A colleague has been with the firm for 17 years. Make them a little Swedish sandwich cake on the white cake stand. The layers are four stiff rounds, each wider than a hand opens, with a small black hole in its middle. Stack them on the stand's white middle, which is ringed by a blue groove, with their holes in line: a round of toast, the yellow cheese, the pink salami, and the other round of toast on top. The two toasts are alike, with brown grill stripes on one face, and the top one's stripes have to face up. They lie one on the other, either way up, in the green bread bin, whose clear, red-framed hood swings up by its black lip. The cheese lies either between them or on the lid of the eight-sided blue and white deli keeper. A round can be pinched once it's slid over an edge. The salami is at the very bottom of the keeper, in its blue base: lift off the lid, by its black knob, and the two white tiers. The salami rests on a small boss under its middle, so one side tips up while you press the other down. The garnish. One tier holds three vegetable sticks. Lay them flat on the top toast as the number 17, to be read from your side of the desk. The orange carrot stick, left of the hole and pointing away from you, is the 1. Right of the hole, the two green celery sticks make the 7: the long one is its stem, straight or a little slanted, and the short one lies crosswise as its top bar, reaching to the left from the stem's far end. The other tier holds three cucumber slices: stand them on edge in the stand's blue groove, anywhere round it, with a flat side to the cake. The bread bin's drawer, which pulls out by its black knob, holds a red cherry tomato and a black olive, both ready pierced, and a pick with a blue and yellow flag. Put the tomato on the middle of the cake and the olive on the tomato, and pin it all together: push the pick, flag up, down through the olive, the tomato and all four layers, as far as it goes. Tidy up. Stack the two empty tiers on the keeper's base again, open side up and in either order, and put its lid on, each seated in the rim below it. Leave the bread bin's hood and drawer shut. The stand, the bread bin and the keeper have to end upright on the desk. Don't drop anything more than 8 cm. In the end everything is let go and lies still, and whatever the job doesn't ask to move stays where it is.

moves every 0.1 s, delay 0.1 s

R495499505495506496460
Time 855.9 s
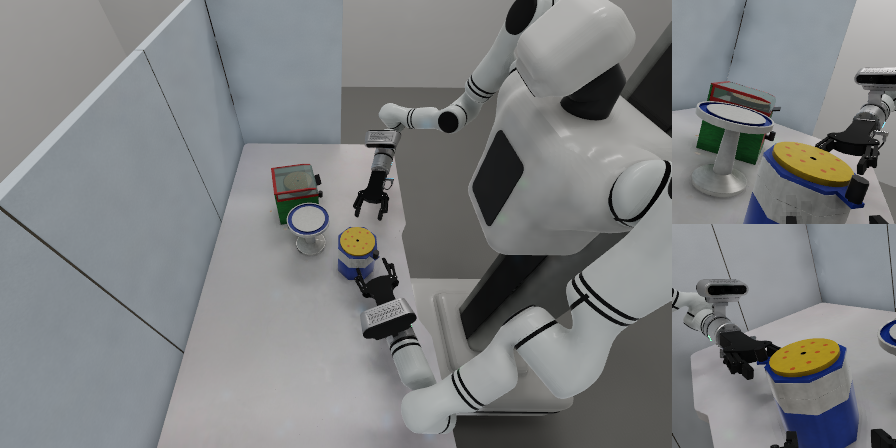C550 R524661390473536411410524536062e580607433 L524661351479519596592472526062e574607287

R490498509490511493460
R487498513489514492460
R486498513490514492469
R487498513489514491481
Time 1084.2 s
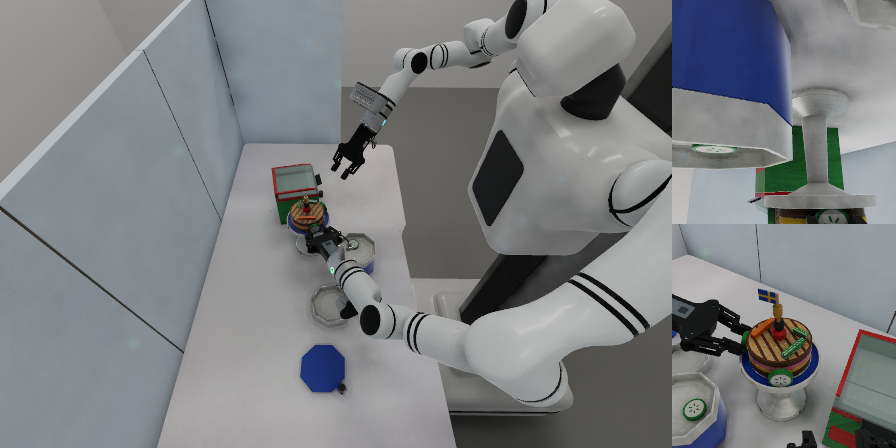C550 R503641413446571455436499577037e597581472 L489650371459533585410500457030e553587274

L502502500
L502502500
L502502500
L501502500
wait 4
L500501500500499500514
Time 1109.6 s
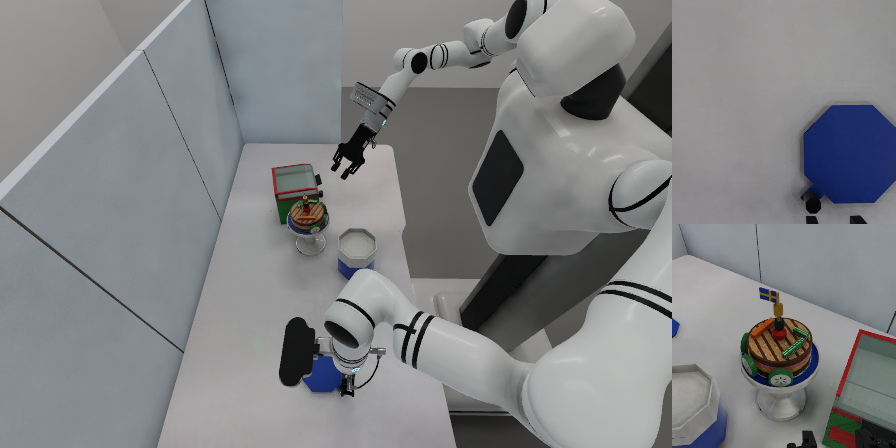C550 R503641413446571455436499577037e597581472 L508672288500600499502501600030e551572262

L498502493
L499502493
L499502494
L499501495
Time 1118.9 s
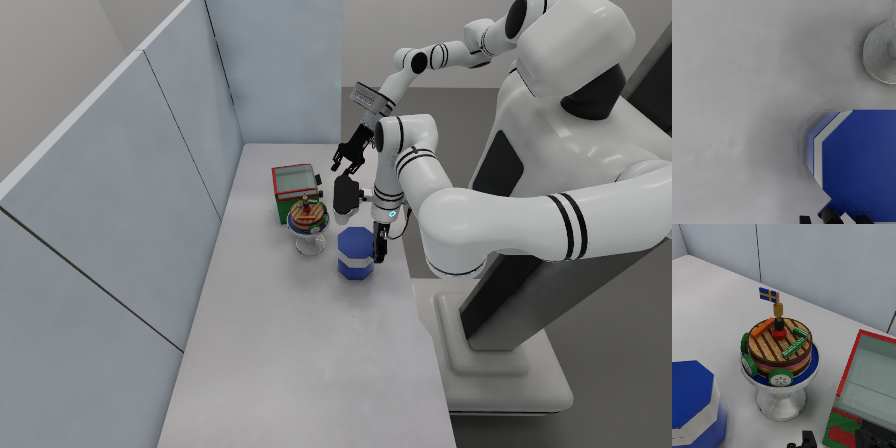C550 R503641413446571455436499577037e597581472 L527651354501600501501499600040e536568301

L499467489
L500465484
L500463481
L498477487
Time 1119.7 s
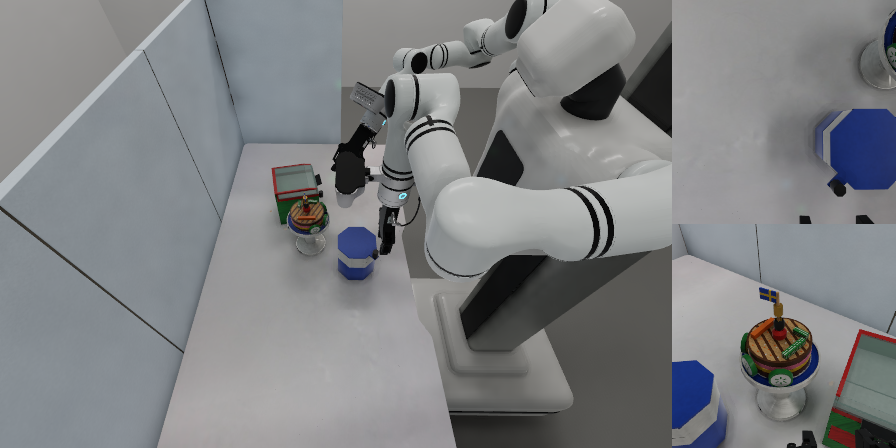C550 R503641413446571455436499577037e597581472 L528634347500600501501499600040e533559295

hold
hold
hold
hold
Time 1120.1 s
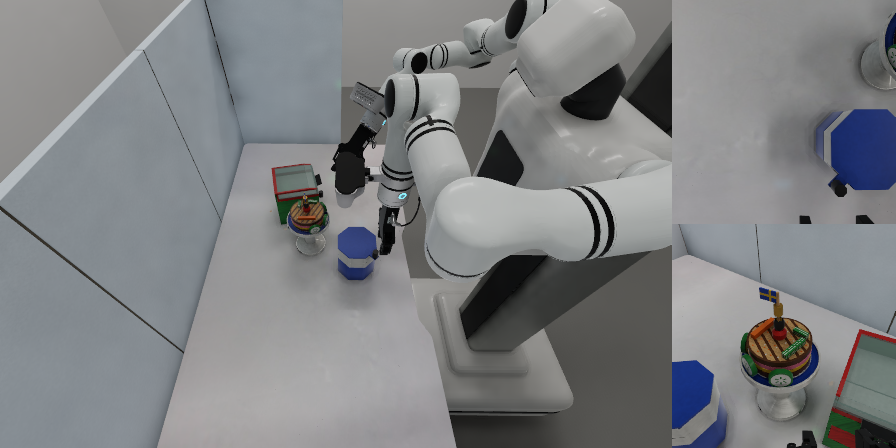C550 R503641413446571455436499577037e597581472 L528634347500600501501499600040e533559295

hold
hold
hold
hold
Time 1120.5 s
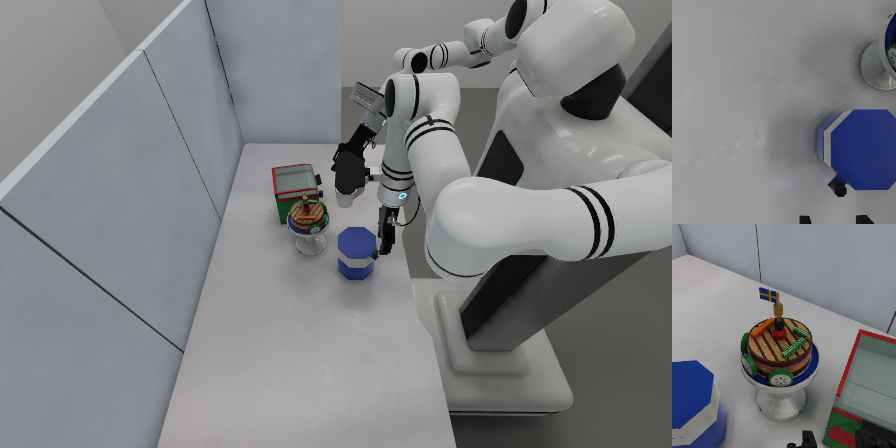C550 R503641413446571455436499577037e597581472 L528634347500600501501499600040e533559295

hold
hold
hold
hold
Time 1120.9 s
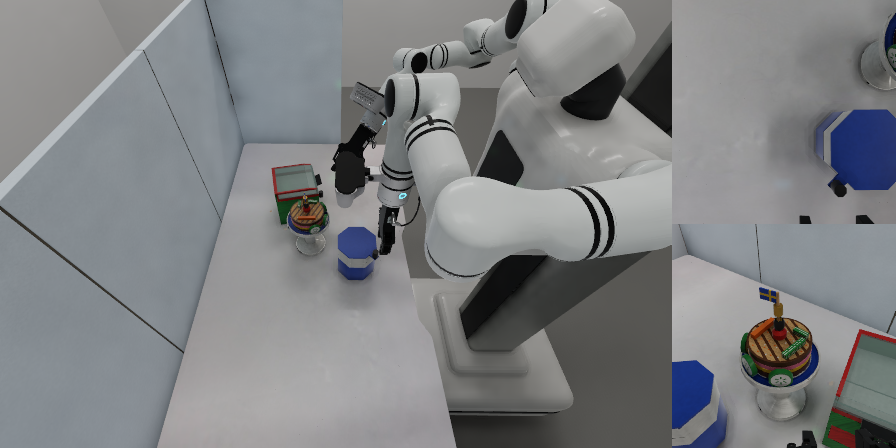C550 R503641413446571455436499577037e597581472 L528634347500600501501499600040e533559295

done
